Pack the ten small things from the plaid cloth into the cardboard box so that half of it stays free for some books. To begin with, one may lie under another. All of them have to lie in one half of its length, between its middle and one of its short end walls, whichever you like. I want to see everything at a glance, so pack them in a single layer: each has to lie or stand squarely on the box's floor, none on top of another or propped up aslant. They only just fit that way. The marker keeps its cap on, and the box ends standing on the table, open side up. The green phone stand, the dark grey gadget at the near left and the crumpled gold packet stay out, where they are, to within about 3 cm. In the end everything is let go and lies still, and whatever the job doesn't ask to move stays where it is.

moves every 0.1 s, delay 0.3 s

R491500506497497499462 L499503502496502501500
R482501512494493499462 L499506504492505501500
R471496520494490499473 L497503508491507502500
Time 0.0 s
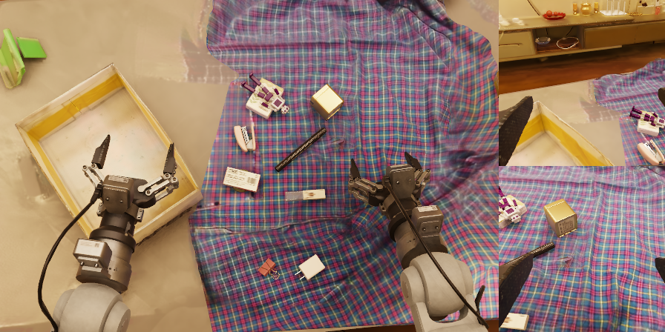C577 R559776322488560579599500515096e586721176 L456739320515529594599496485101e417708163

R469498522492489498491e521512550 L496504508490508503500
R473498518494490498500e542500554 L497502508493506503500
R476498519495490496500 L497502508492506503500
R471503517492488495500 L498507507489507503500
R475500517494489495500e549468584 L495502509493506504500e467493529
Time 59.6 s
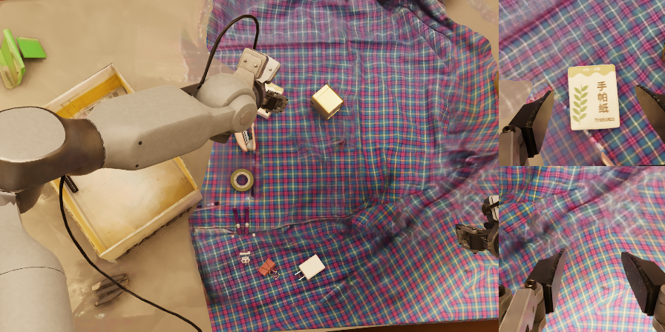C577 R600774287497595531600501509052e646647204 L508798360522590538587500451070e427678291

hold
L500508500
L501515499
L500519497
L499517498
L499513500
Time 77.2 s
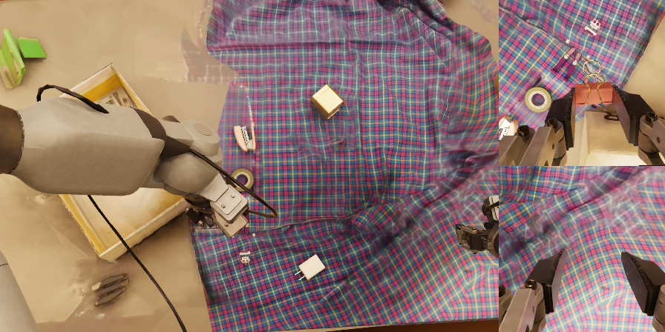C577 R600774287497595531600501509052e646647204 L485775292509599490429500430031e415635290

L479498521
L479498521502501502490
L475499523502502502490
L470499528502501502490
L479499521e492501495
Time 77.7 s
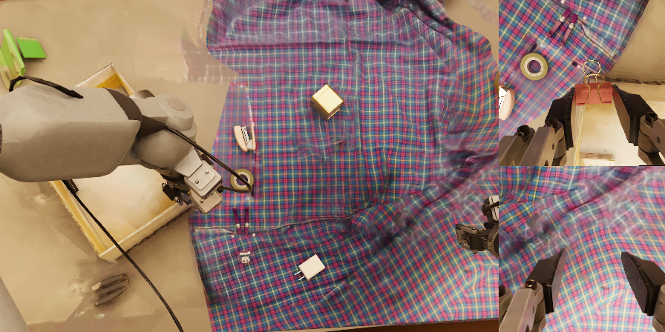C577 R600774287497595531600501509052e646647204 L475775301507599492426500433032e411632288

L479499521502501501490e492502495
L477500523502502501490
L471500527502502502490
L479499520
L479500521502500502490
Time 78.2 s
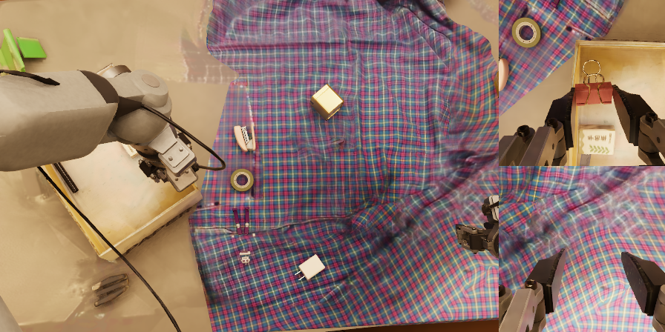C577 R600774287497595531600501509052e646647204 L463775313505600494424500435032e408632286

L475501523502502502490
L470501527
L478501519e495506497
L478503519501501502490e495508498
L477505522502502501490
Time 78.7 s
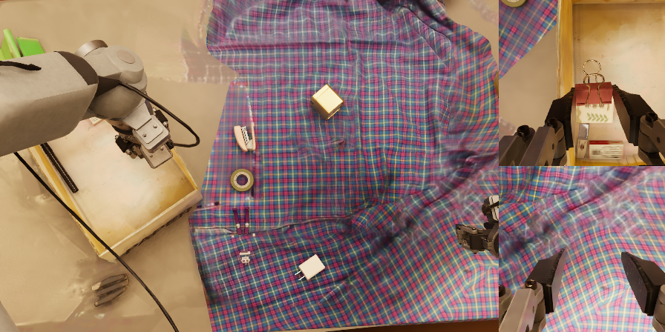C577 R600774287497595531600501509052e646647204 L451775325503600496422500438032e406633285

L472505527502502501490
L480503519
L480507519501500501490
L478512521501501501490
L472514524502501502490
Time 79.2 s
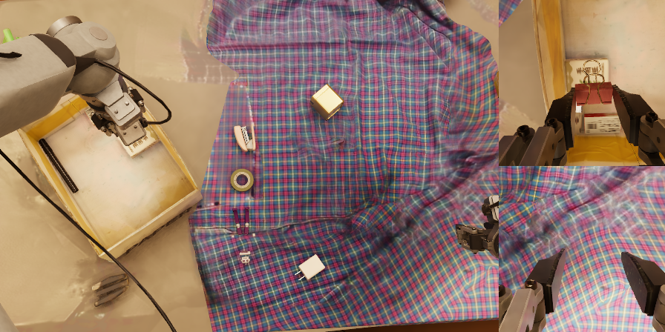C577 R600774287497595531600501509052e646647204 L441777334501600498420500440032e406636285

L481510517
L486517513
L488527513
L485532512
L490520508e503522502
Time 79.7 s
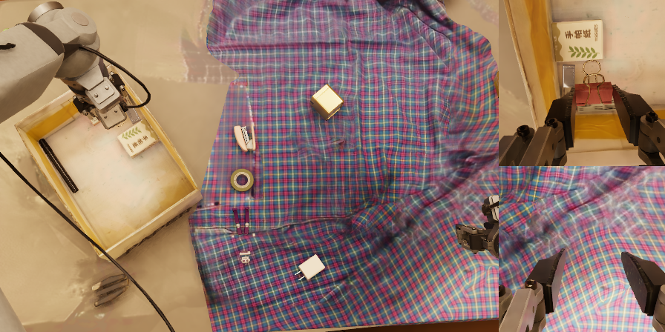C577 R600774287497595531600501509052e646647204 L432783343500600500419500441032e407643287

L496521505e503522501
L502529503
L501524500
L500518500
L499517504
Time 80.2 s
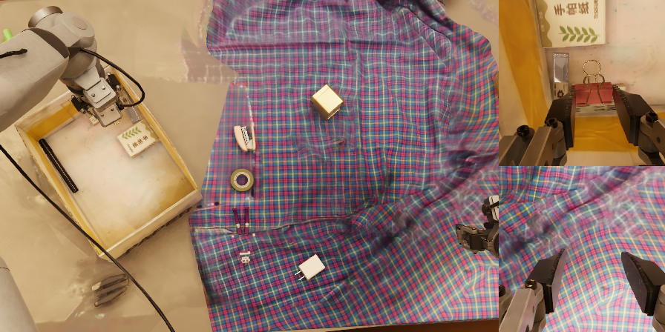C577 R600774287497595531600501509052e646647204 L429797346500600500419500441032e411653289

L501516501
L500512501
L500508502
L501506502
L501503502500500500514
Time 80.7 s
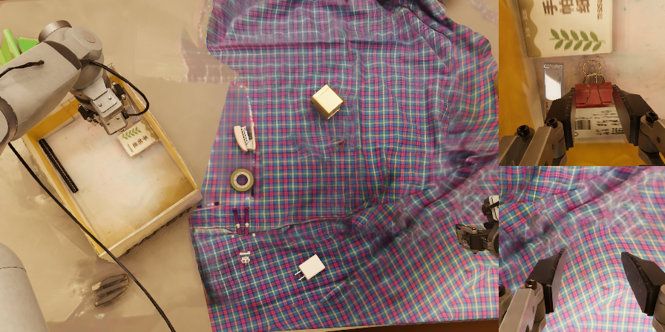C577 R600774287497595531600501509052e646647204 L429805346500600500419500441032e414661290

L501500502500500499505
L501499502
hold
hold
hold
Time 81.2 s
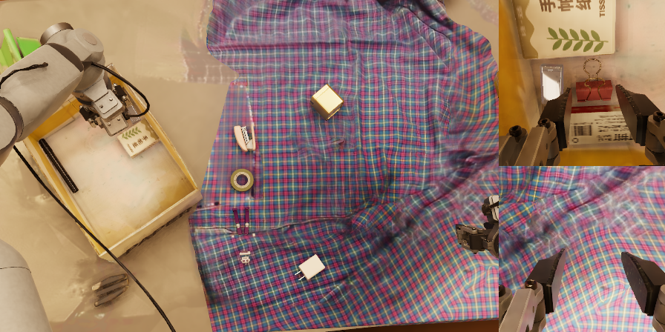C577 R600774287497595531600501509052e646647204 L429807346500600500419500441037e415663290

hold
L501492500
L501484500
L500471502
L500463502
L500454502
L500449501e478468486
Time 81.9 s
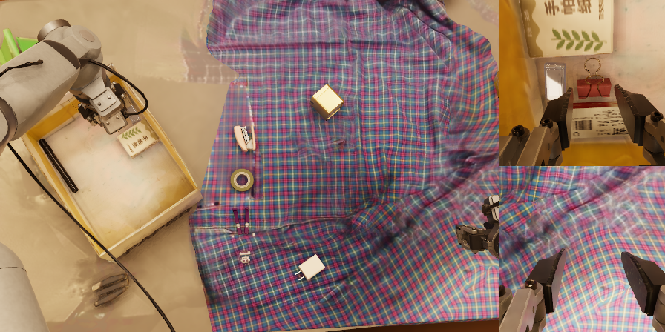C577 R600774287497595531600501509052e646647204 L429801346501600499419500441036e412658289

L500446502e478469484
L504445503
L504466503
L502488502
L500500497
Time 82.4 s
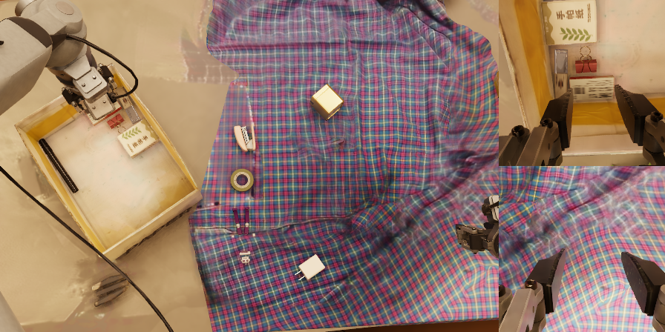C577 R600774287497595531600501509052e646647204 L429775346500600500419500441036e404644285

hold
hold
hold
hold
hold
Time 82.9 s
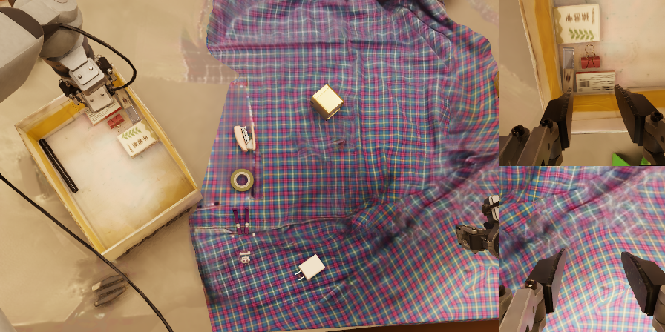C577 R600774287497595531600501509052e646647204 L429774346501600500419500441036e403640284

hold
L512500500500503501523
L525500499500506501523
L537500498500508500515
L538499498500508499500
L536499498500508499500
L536499499500508500500
L538500499500509500500
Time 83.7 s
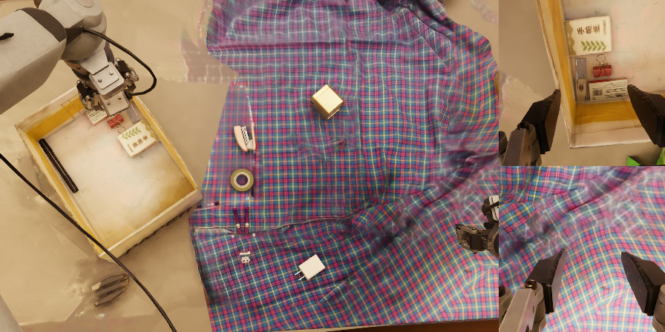C577 R600774287497595531600501509052e646647204 L440774345500600499414500449058e407640286

L538500499500509499500e511507508
L537502497500508499500e511509507
L540504496500508499500
L539503496500508500500
L537505497500508500500
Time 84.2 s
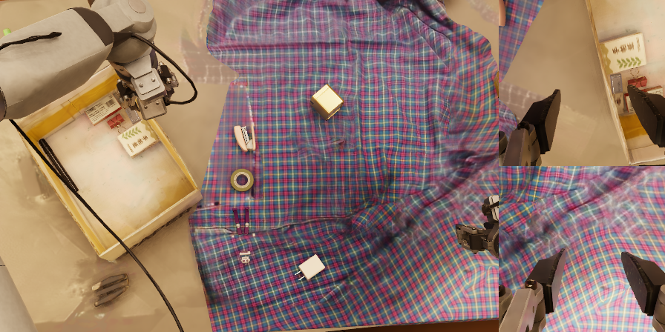C577 R600774287497595531600501509052e646647204 L457774344500600500408500461058e415641291

L537507497500508500500
L536507497500508500500
L535509498500507499500e517517508
L535512499500506499500e517521507
L536514497499506499500
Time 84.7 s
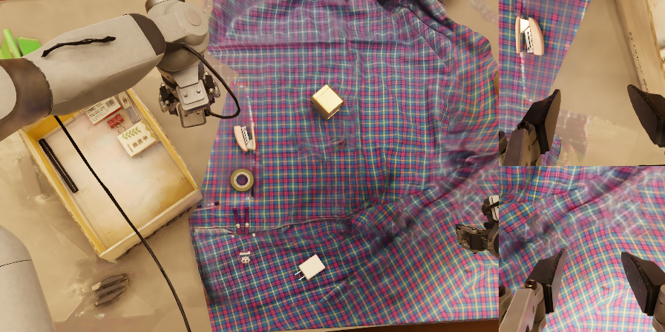C577 R600774287497595531600501509052e646647204 L477776341499600500403499476058e425645296

L533518497499504500500
L527523498
L523524498e513530502
L515515499e504525499
L510515499
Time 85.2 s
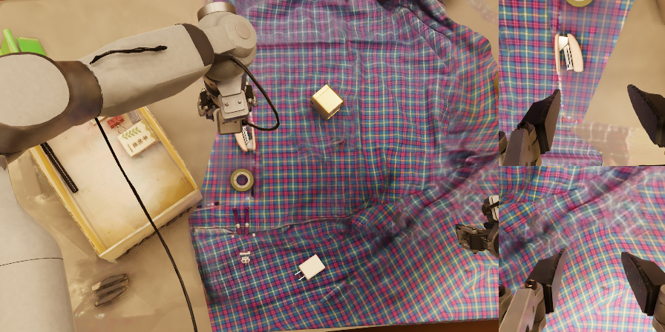C577 R600774287497595531600501509052e646647204 L492784340499600500402499483058e434652298

L505516501
L504517499
L502515499e499519496
L502512499e497519496
L504510497
